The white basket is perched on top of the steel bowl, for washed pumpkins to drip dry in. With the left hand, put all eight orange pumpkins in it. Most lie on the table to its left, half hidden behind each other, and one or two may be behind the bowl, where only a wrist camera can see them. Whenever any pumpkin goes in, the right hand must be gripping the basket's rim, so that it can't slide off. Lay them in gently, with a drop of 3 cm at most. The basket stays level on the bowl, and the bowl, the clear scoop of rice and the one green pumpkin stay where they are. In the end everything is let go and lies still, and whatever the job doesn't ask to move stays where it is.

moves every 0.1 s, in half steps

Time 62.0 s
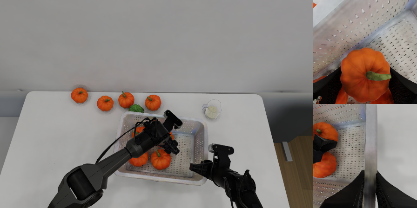C560 R545708309480584551595529489014 L511722337514595527572509431071

hold
hold
L500500500502498499514
L500500500502498499511
L500500500499498498508
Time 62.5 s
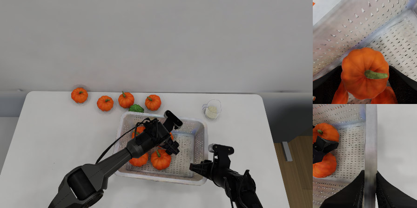C560 R545708309480584551595529489014 L511722337513595527572510431080

hold
hold
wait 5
L495468496505500494500
L491436494509500488500
L478394497511500482506
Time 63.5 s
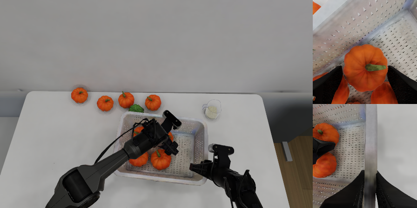C560 R545708309480584551595529489014 L510717336516594529572509431082

L470368502513500478506
L449364515512500479513
L433372527511500482511
L424406536507500490508
L423438537504500495500
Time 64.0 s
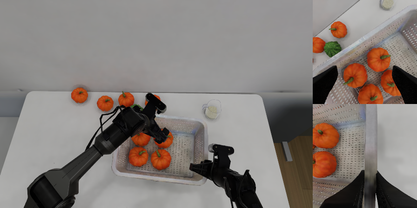C560 R545708309480584551595529489014 L499692342529588537575503434098

L424458536502502496500
L446472525
L446482527499502498500
L439490535499500498500
L432494540
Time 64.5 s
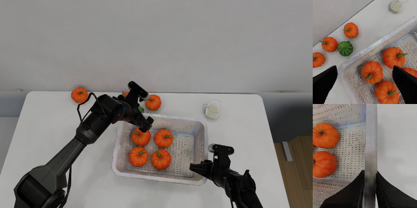C560 R545708309480584551595529489014 L487688349531588537575501434099

L443494534
L446500535499502498500
L441508538
L438514543499502498500
L450516537
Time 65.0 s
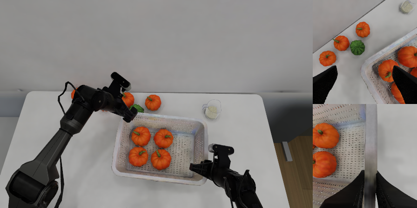C560 R545708309480584551595529489014 L474688358532587537576499435099

L452526540497500500500
L452536545
L446540552496502498500
L455530543
L458530544499500498500
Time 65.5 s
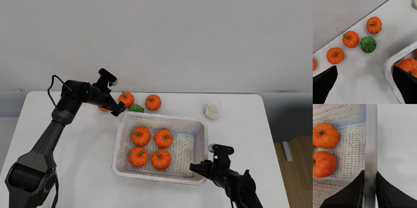C560 R545708309480584551595529489014 L463695366532588535577496437099

L456532548
L452538553499500498500
L460532544
L462536543
L462542543
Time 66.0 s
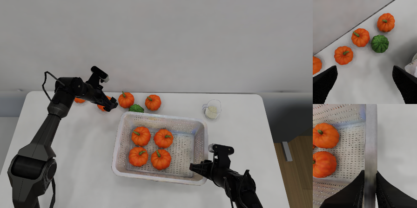C560 R545708309480584551595529489014 L454703374533588533578494438099

L457548549500502500500
L465540540
L467544539498502501500
L469550542498502501500
L468556544
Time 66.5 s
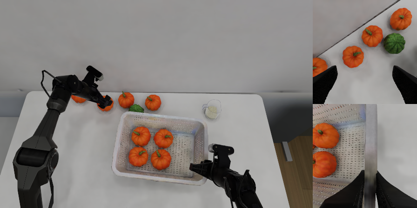C560 R545708309480584551595529489014 L447713382532589532578494438099

L472548533496502501500
L480544527
L490540520497502502500
L493538515
L495534514
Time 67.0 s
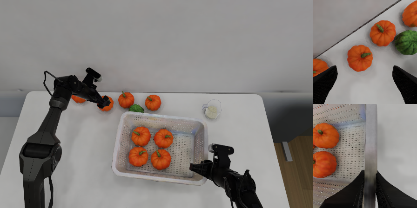C560 R545708309480584551595529489014 L443723387532590530579492439099

L494528512
L494520512500502503500
L495516514
L494514512
L494516509
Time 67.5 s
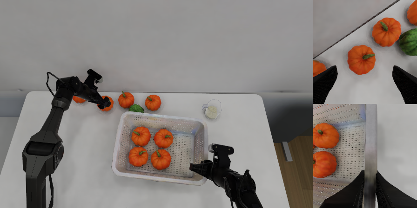C560 R545708309480584551595529489014 L443727388531591528579492439099

L493518510500502503500
L493512510
L492506506
L494502502
L494502502
L494502502
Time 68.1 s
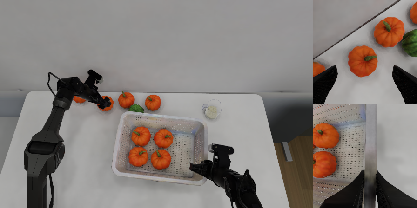C560 R545708309480584551595529489014 L443729390531591529579492439099

L494502502
L494502499
L496502498
hold
hold
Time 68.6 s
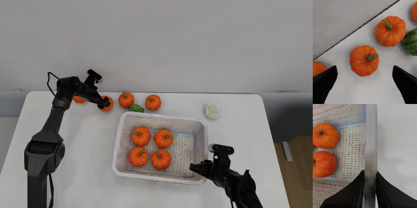C560 R545709309480584551595529489014 L442729390531591528578493438099

hold
hold
L505530504
L510558510
L512566513
L514572512
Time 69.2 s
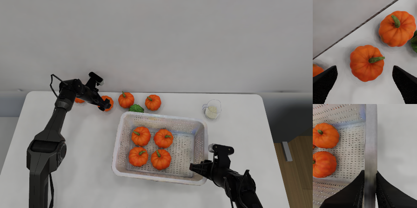C560 R545708309480584551595529489014 L442737391530591528579493438099

L515568511
L520558510500500500500
L523548508
L521526505
L515506507
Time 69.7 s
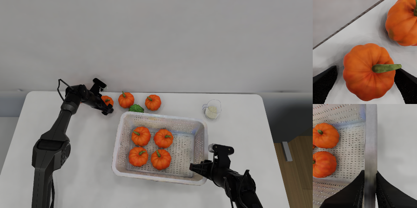C560 R545708309480584551595529489014 L443748392529592526578492439099

L513494508506500498460
L512494506504500499460
L512494506504500499460
L512494503503500498460
L510494503502500499460
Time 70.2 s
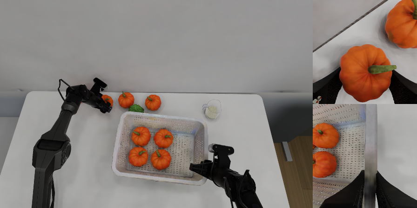C560 R545708309480584551595529489014 L444748392529592527578493438071

L507496502502500499460
L506496501502500499460
L502472496
L501446492503500498490
L501450492
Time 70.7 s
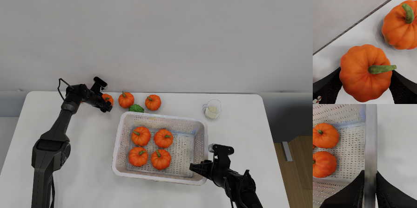C560 R545709309480584551595529489014 L444744392530591529578494438071

L500466493
L500488493
L500500490
L498502491
L498502491
L498500491
